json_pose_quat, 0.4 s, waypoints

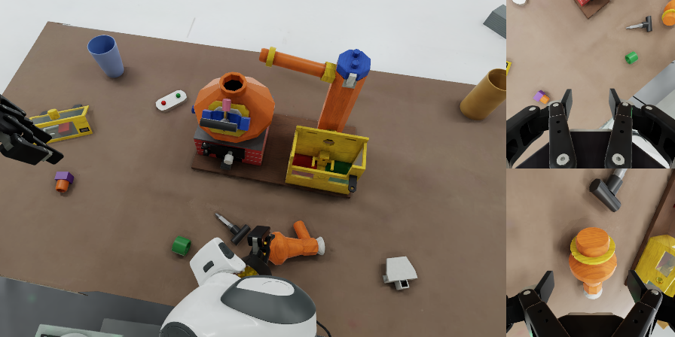R 291 -9 77, 53 -24 -81, 85 15 51, 87. L 348 382 301, 12 -23 -97, -64 -76 11, 50. Camera 140 4 763, 45 8 -89, 19 -98 1
{"right": {"position": [0.291, -0.009, 0.077], "rotation": [0.289, 0.646, 0.700, 0.097], "gripper": 0.087}, "left": {"position": [0.348, 0.382, 0.301], "rotation": [0.092, 0.934, -0.333, 0.095], "gripper": 0.050}}

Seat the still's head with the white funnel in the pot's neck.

{"right": {"position": [0.304, -0.014, 0.063], "rotation": [0.291, 0.646, 0.698, 0.099]}, "left": {"rotation": [0.092, 0.933, -0.334, 0.095]}}
